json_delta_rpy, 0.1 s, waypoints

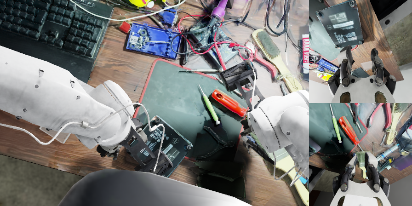R 390 -180 90, 22 0 -98, 64 -76 14, 22. L 249 90 88, -9 -14 -99, -82 58 -1, 52. Camera 184 5 1008, 18 5 -98, 26 -97 0

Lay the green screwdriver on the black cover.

{"right": {"position": {"x": -7.7, "y": 29.0, "z": 0.0}, "rotation": {"roll": 0.2, "pitch": 0.2, "yaw": 0.3}}, "left": {"position": {"x": 28.3, "y": 49.0, "z": 20.0}, "rotation": {"roll": 0.0, "pitch": -0.3, "yaw": 0.4}, "grip": 0.61}}
